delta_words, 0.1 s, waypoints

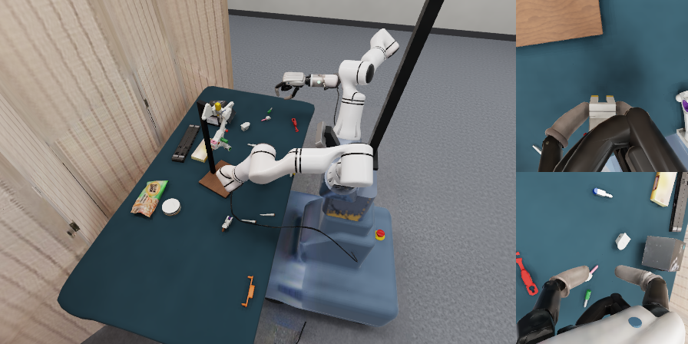R 114 827 1179, -50 86 -12, -87 -49 12, 29, tips 14 94 121, 4 122 151, -8 77 94, -25 82 78, -43 76 77. L -5 976 824, 2 100 -2, 67 0 75, 23, tips 18 95 116, 44 116 141, 34 76 79, 51 74 70, 61 81 51. Camera 1053, 0 76 64, 100 0 0

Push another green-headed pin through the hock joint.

R left 34 down 18 away 29 tipaway 4 cw 4 tipright 6 open 8t500500499i500499500l500500500 L up 1 tipaway 0 close 23i500500500m500500500
